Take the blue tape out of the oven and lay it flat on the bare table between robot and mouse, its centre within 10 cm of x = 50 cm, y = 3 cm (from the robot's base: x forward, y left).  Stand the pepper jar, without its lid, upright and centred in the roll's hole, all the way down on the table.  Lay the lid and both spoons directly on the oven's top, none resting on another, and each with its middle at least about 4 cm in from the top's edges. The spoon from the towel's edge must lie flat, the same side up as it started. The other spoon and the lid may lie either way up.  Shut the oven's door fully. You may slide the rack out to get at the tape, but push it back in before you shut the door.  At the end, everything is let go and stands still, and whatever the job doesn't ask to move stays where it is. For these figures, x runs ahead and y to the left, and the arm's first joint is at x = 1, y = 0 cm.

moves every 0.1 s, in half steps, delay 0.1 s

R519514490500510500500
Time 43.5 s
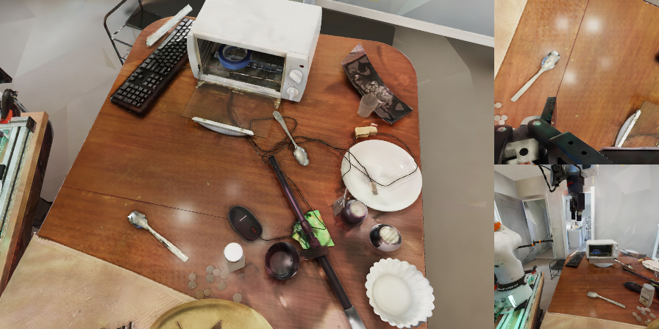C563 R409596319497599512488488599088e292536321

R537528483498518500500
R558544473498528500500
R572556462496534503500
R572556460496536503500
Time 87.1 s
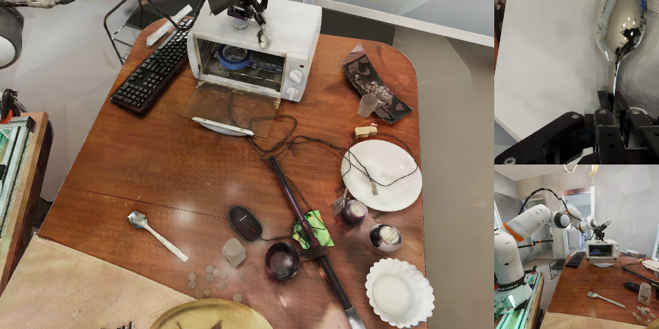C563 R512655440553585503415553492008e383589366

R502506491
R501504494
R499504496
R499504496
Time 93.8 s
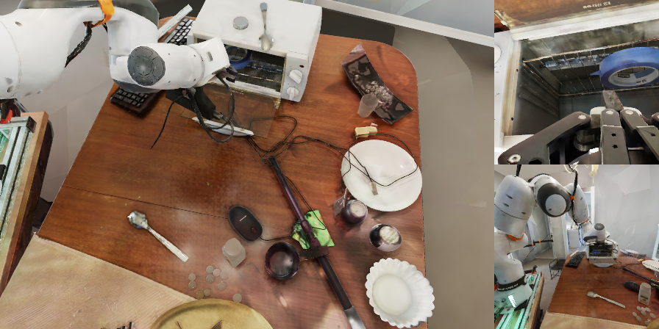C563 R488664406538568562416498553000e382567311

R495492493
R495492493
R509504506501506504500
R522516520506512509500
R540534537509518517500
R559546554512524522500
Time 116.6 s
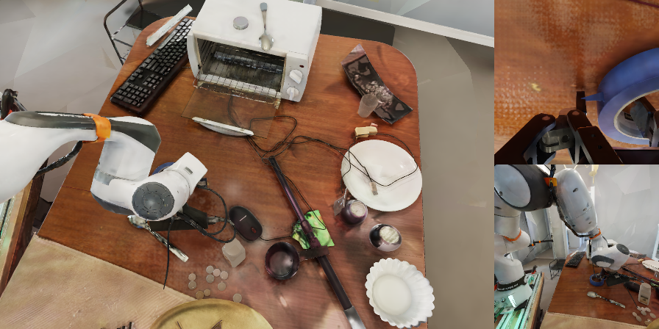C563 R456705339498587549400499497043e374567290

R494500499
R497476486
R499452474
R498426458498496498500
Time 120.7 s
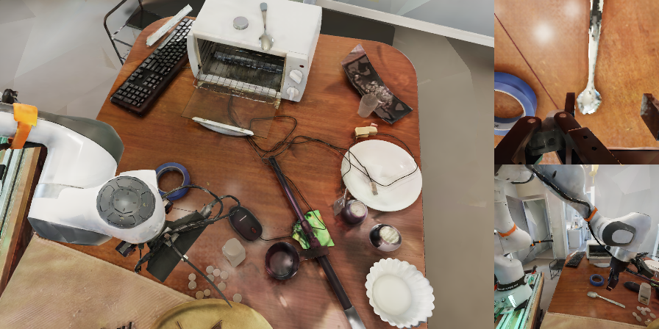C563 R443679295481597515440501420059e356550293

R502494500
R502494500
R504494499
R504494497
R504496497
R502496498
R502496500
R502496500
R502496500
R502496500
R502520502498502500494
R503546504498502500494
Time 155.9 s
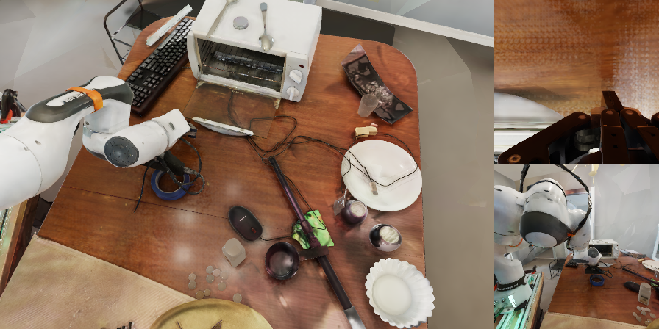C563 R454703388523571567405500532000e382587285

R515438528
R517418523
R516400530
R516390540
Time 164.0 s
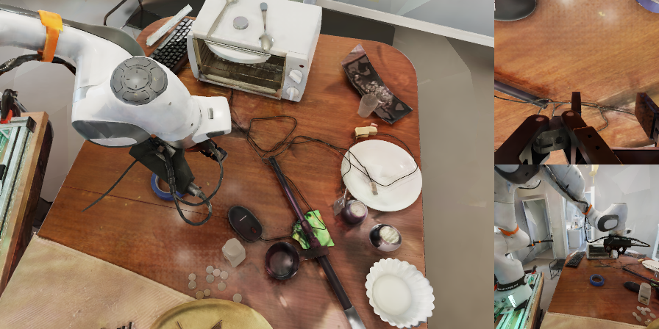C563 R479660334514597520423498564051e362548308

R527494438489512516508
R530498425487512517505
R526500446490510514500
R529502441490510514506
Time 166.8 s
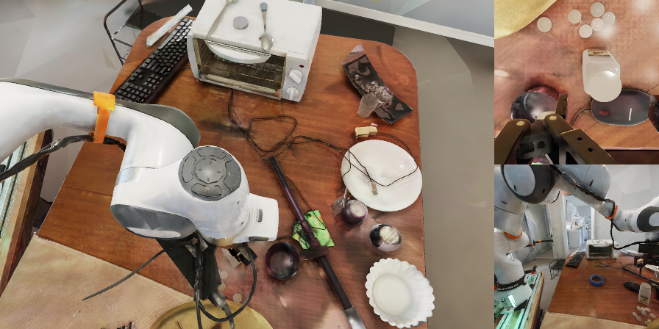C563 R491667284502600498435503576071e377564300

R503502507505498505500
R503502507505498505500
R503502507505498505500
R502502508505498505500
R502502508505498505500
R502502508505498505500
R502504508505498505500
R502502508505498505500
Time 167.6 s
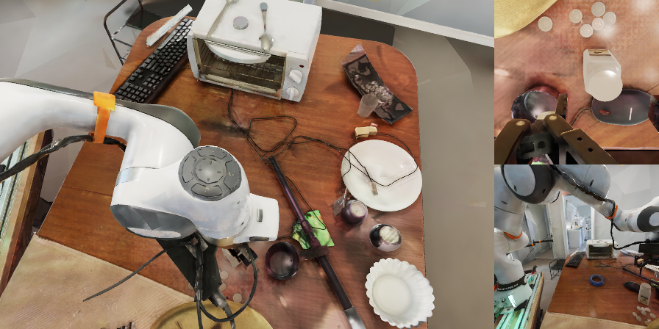C563 R491667284502600498435503576071e377564300

R503502507505498505500
R504502509505498505500
R504502509505498503500
R504502509505498503500
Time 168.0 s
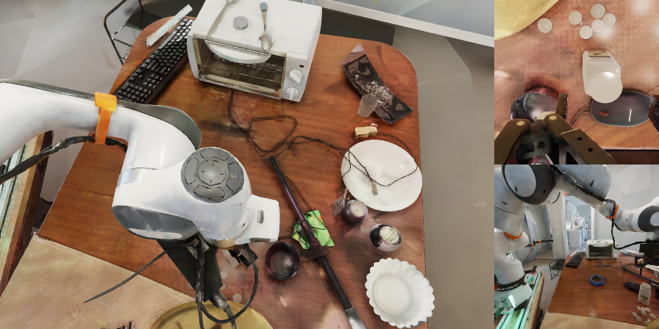C563 R492667284501600498435502576071e377565299

R502502510505498503500
R502502510505498503500
R502502510505498503500
R502502510505498503500
R502502510505498503500
R504500509
R503500507
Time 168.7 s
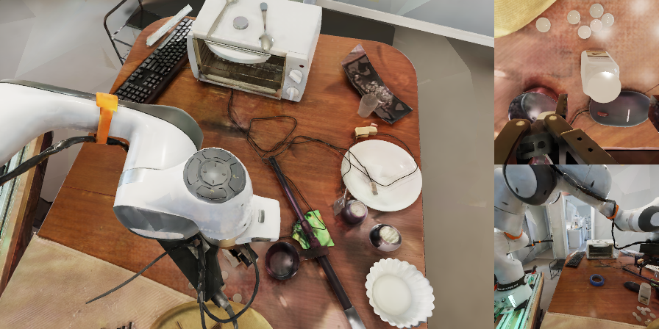C563 R491667285500600499434501575071e377565299

R503500504
hold
hold
hold
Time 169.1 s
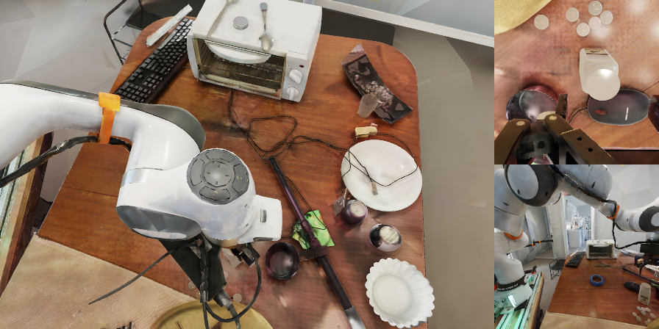C563 R492667285500600499434500575071e378566299

hold
R500520502502508500500
R499542504500512500500
R501562504500518500500
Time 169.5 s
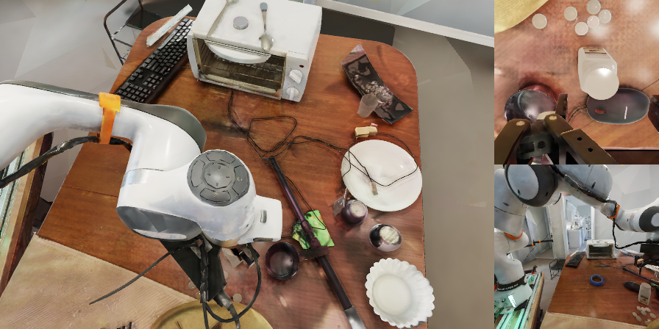C563 R491669285499600501435499576071e379567299

R503576504500522498500
R507576503499518496500
R508568500497514494500
R506548499497510494500
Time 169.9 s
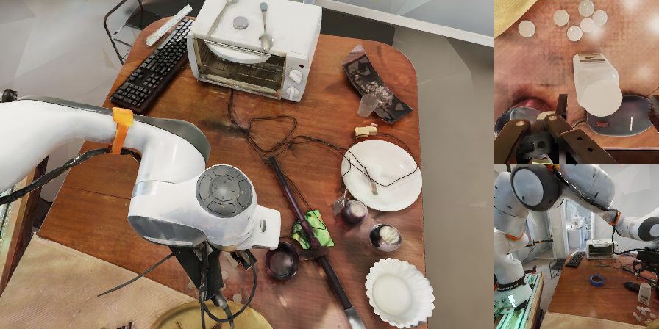C563 R491679286497600502440497580071e381570299

R506536499497508494500
R506530497495506495500
R506528497495504495500
R506522497495504495500
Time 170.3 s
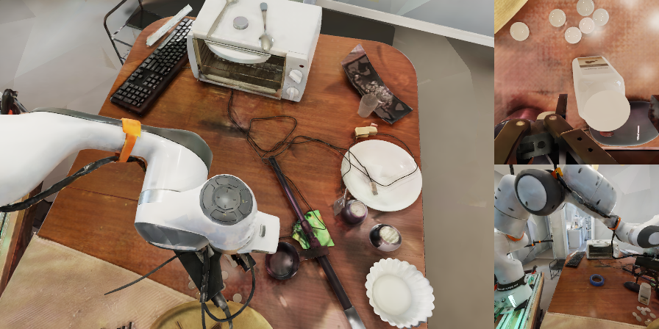C563 R491684286497600502441496581071e382573298

R506522497495504495500
R507520495495504495500
R507522493495504493500
R507524493495504493500
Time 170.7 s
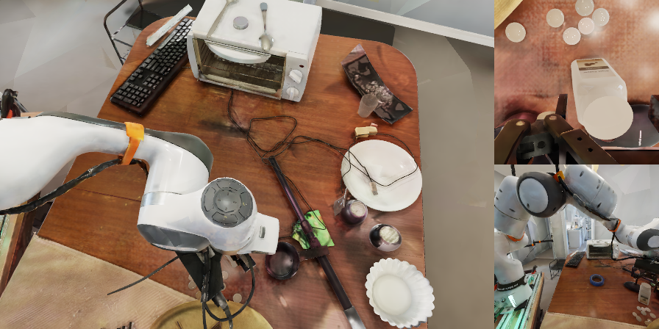C563 R491687287497600503442496581071e383574298

R507522495495504495500
R505518495495504495500
R505510495493504495500
R507506495493504493500
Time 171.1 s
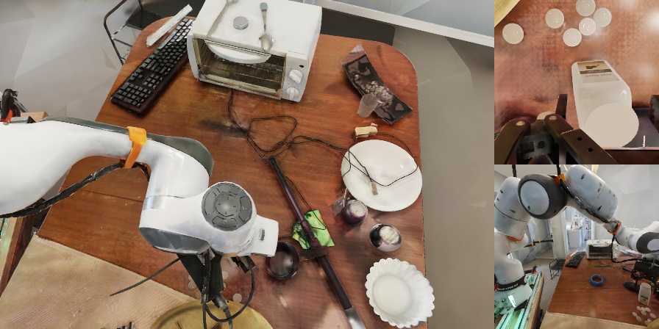C563 R491689287497600503442496581071e383575298

R507502495493502495500
R505502493493502495500
R505502493493502495500
R504502491493502495500
R504502491493502495500
R504502491493502495500
R504502491493502495500
R505502493493502495500
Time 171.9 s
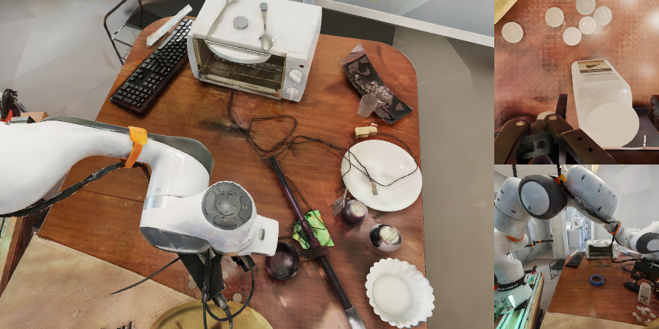C563 R491689287498600502442497581071e384575298

R503502495495502495500
hold
R496504499
R496504499
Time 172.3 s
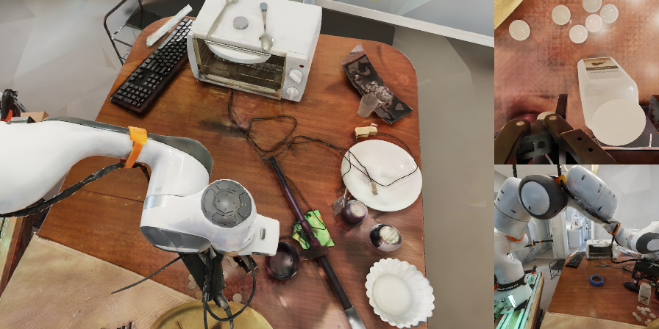C563 R492689286499600501442499582071e384575298

R494504499
R496504499
R496502499
R496502499
R496502499
R496502499
R496502499
R494502499
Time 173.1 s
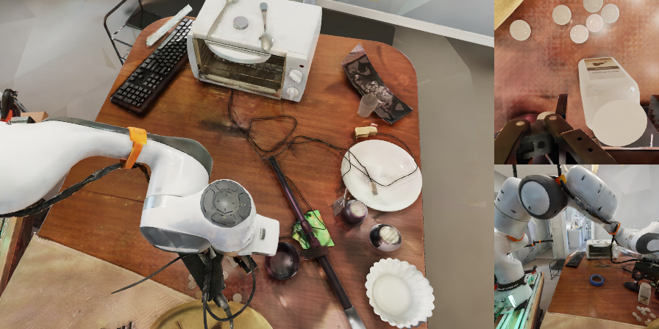C563 R492690286500600501442499582071e384575298

R494500499
R494498499
R496496499
R496494499
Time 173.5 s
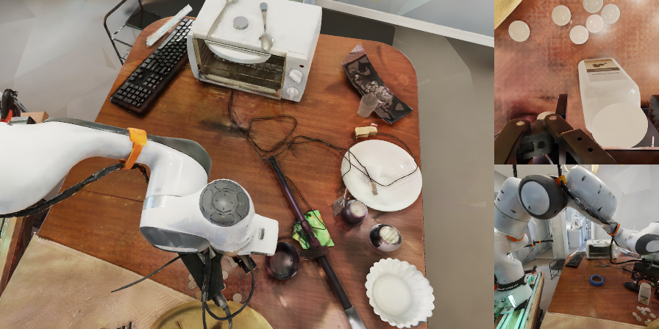C563 R492690286500600500442500582071e384575298

R496494499
R496494499500500500460
R496494499500500500460
R496494499500500500460
R496494499500500500460
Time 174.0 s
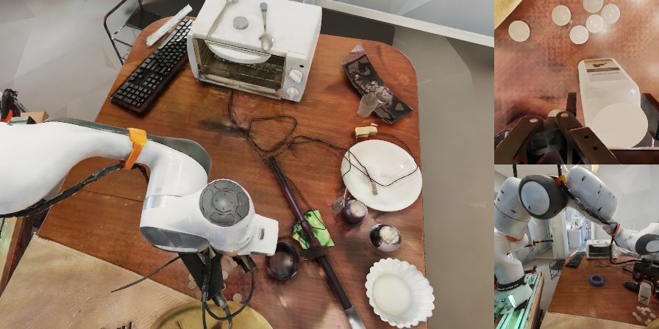C563 R492690286500600500442500582047e384575298

R496494499500500500460
R496494499500500500460
R496494499500500500460
R496494499500500500460
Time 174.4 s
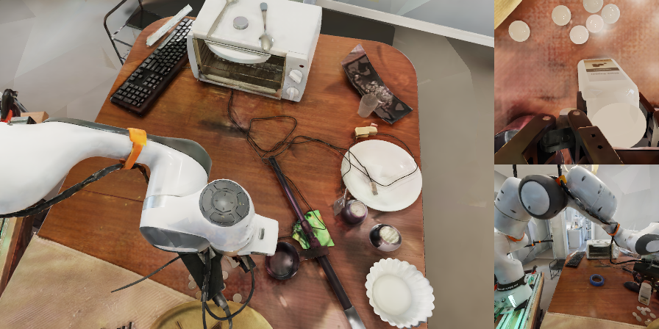C563 R492690286500600500442500582043e384575298

R496494499
R498496498
R498496500
hold
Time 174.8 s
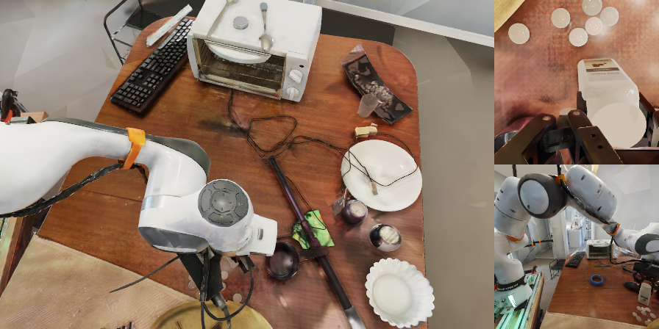C563 R492690286500600500443500582043e383575298

hold
R502496502
R502496500
R502496500
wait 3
R500474502
R500450502
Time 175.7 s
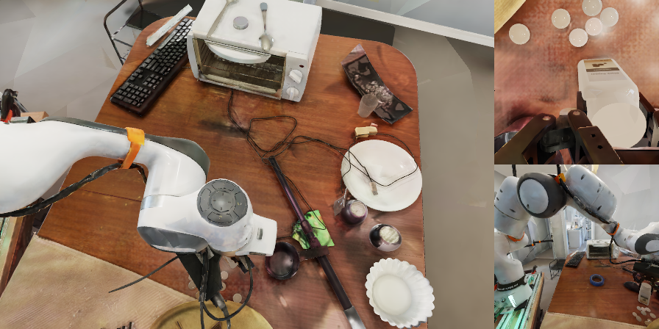C563 R492690286500600500442500582043e383574298

R500424502
R495408505
R477400521
R462400536503502506490
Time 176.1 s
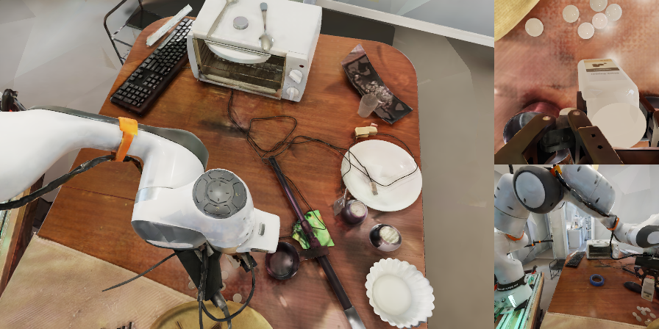C563 R493678285502600498442503582043e380569299

R442428558505502507490
R425456576505502507490
R414480584505500507490
R431492564505500505490
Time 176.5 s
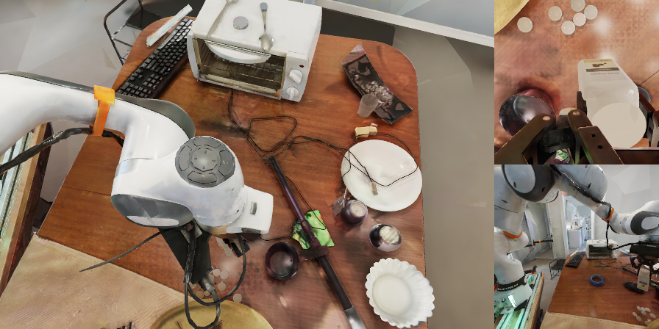C563 R487669293501600498442502582043e375561302

R434496561
R436498561
R432498570
R444496560
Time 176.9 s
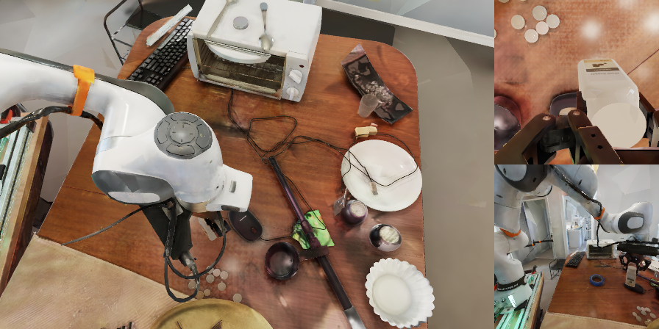C563 R478670301499600498442501581043e369554306

R443494564
R441492566
R437494573
R449492561
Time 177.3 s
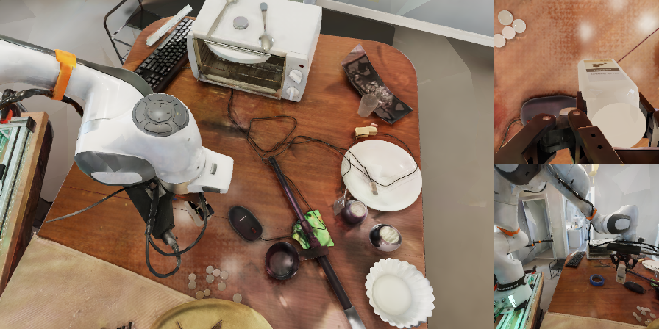C563 R469670310499600499442501581043e364549309

R447492561
R445490564
R441492573
R453490562
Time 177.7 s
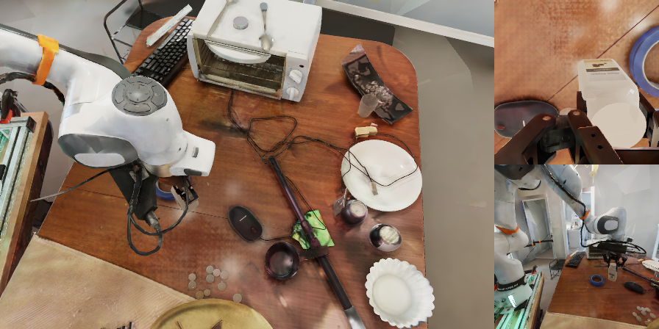C563 R461671318499600499442500581043e359545313

R451492564
R450492569
R447496573
R461494561
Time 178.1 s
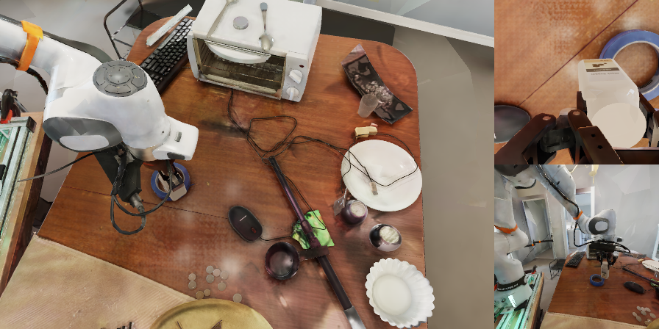C563 R452672327499600499442500581043e354542317

R469504551
R479512541
R484518536
R488520535
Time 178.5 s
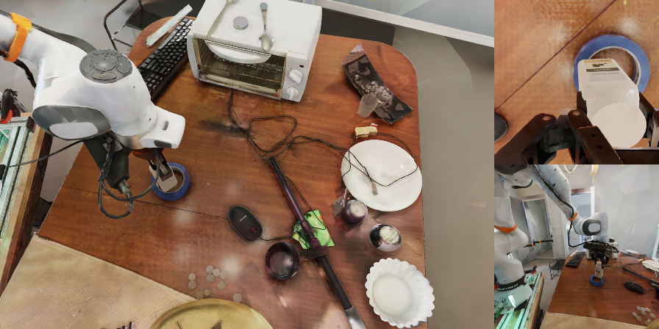C563 R446674332499600499442501581043e351540320

R496516531
R501512528
R506510523
R508510523
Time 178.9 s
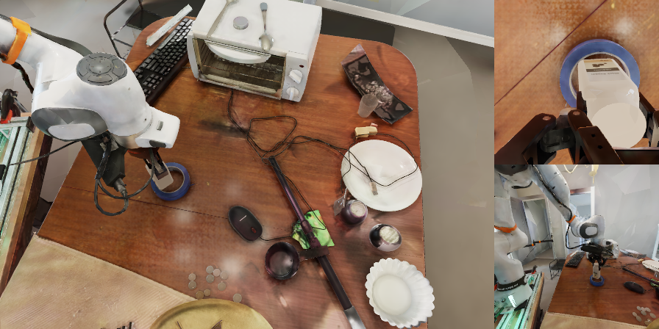C563 R443677334499600499443500582043e351540320

R510512520
R510514520
R514512520
R516508517
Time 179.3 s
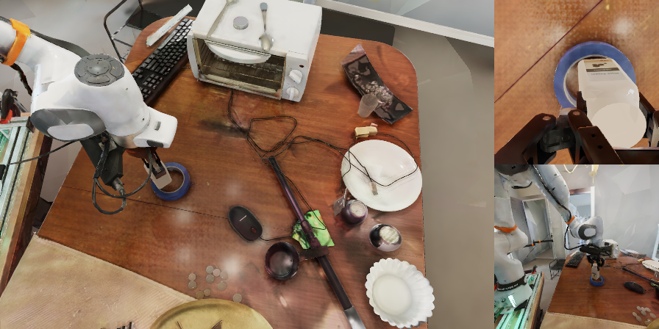C563 R442679336499600499443500582043e351540320

R519506517
R521502514
R521502514
R521502514
R521502514
R521502512
R521502512
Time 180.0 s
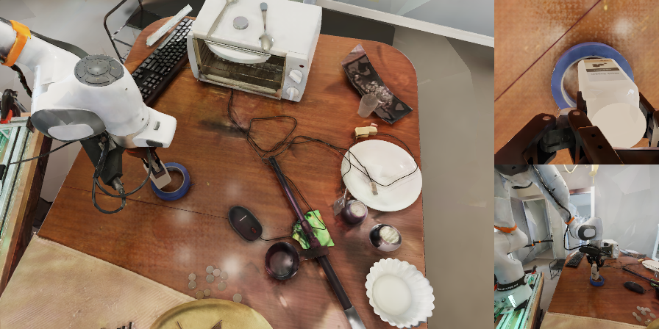C563 R442680336499600499443500582042e352540320

R521502512
R520500510
R520500508
R520500508
R520500508
R520500508
R518500509
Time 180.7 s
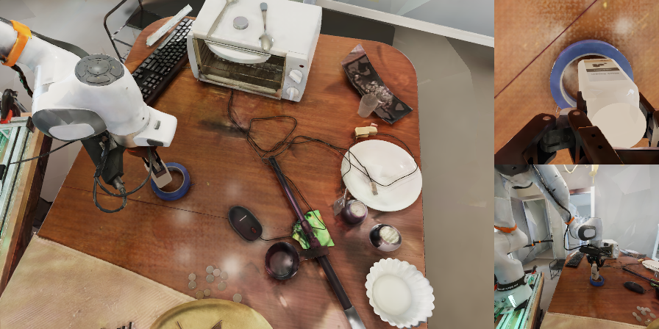C563 R442680337500600499443500582042e352540320

R513500506
R509500502
hold
hold
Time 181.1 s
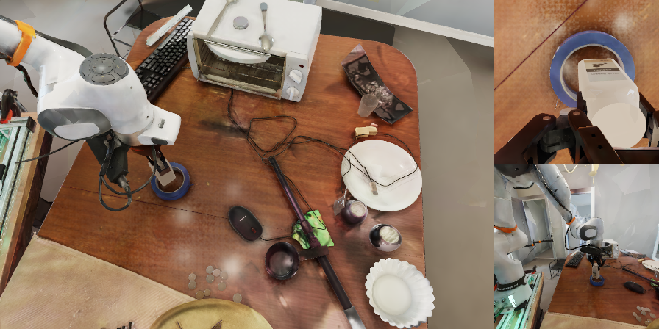C563 R444680338500600500442500582042e354541320

hold
R497498496
R497498496
R497498496
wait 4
R500506502
R507514503
R507524503
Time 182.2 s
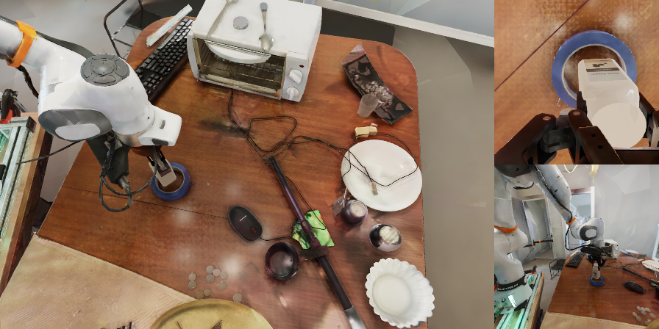C563 R445680337500600500442500582042e354541319

R507532503
R505538503
R507536505
R509532506
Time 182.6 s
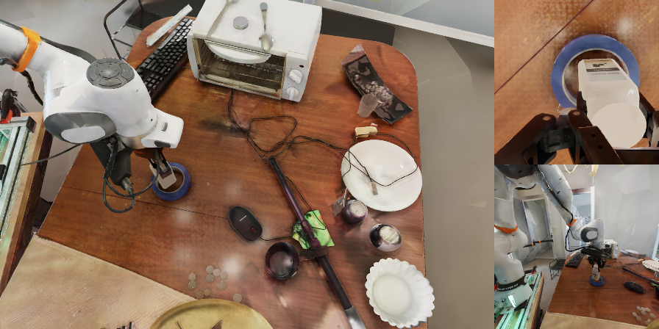C563 R444684337498600499442500581042e357543319

R511530506
R511528506
R509526506
R509524506
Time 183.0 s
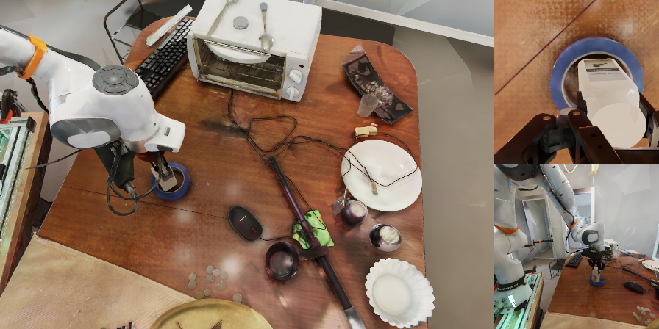C563 R444687337498600499442500581042e359544318

R510516508
R510512508
R510508508
R509506506
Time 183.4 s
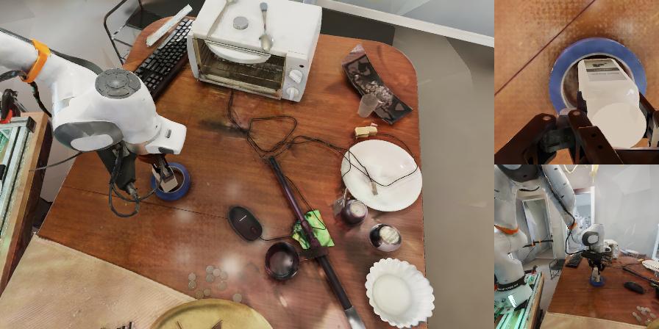C563 R444689337498600499442500582042e360545317

R509506506
R507506507
R507506507
R507506507
R507506507
R507506507
R505506505
R503506504
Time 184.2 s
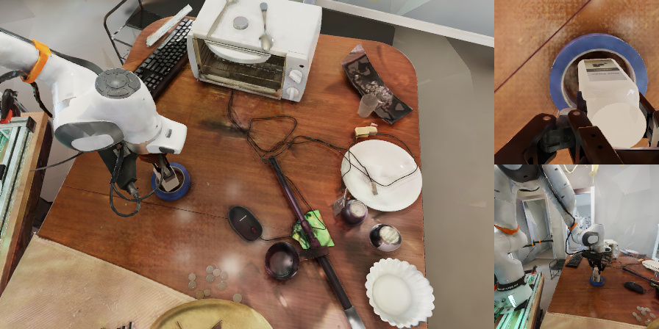C563 R445689338499600500442500582042e361545317

hold
hold
hold
hold
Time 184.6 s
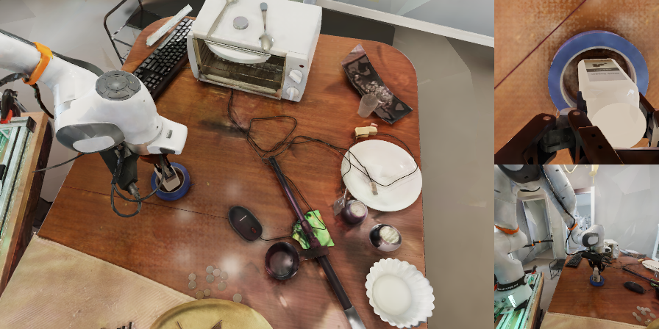C563 R446690338500600500442500582042e361546317

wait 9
R500502498
R502506498
R500506498500500500522
R500506500500500500522
R500506502500500500522
R498506502500500502514
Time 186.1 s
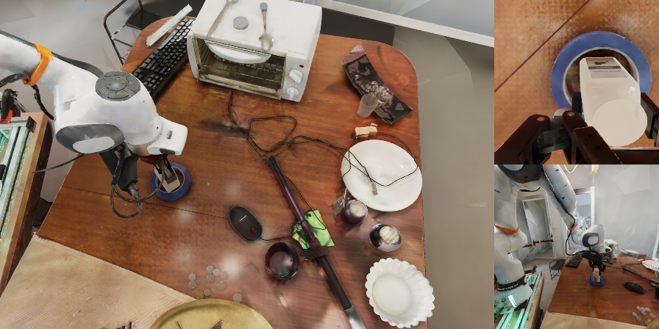C563 R446690337500600500442500582059e361546317

R498506502500500502505
R498506502
R498506502
R498506502
R498506502
R498506502
R498506500
R498504500
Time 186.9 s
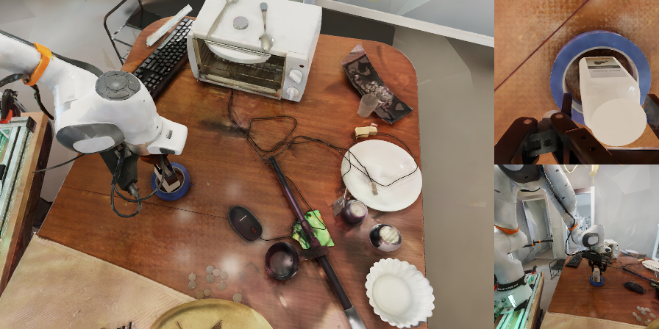C563 R446690338500600500442500582064e361546317

R500480500
R500456500
R500432500
R496412501
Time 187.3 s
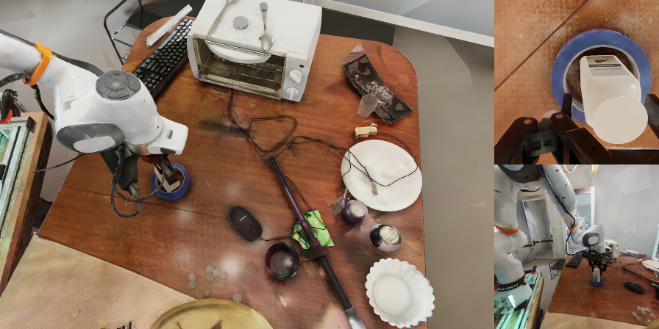C563 R447688338501600500443501582064e360545318

R485394499500500502505
R479386496500498502505
R460378491501498504515
R441374489501496504512
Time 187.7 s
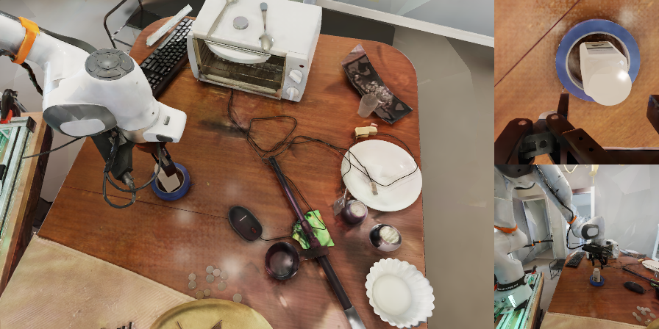C563 R448674338501600500444501583072e351540321

R435388488501496504516
R433406489498496502507
R443440491498498502507
R454468493
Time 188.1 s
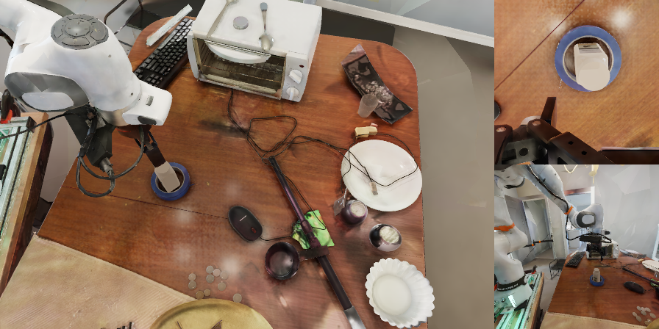C563 R443659338502600500444501583088e340535326

R464488495
R473498495501496506500
R477500496503496506500
R481500496503496504500
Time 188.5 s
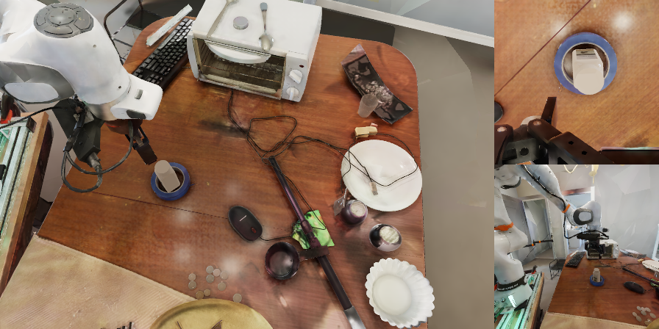C563 R441658337501600499444502583088e336534328

R481498498
R481498498
R484498499
R484498499
R484496499
R484496499
R484496499
R484496499
R484496499
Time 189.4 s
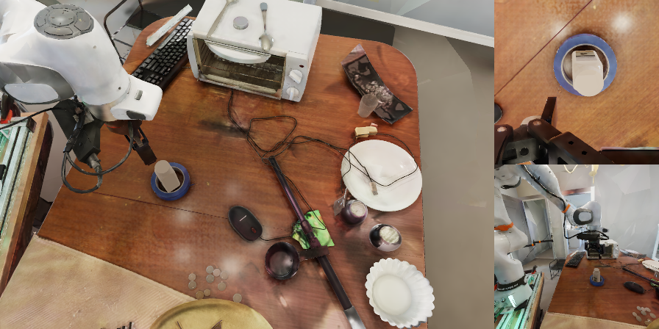C563 R440658337501600499443501582088e335534329

R485496497
R487496496
R491496498
R494498499
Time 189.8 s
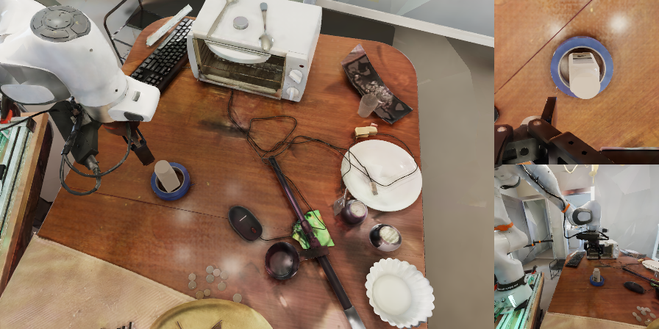C563 R439658337501600500443500582088e335534329

R496500501
hold
hold
hold
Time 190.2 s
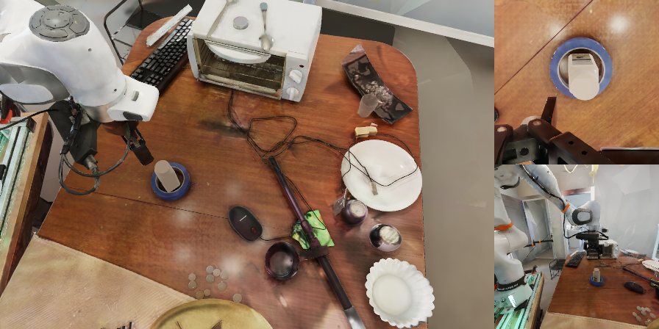C563 R439658337500600500443500582088e334534329

hold
hold
hold
hold
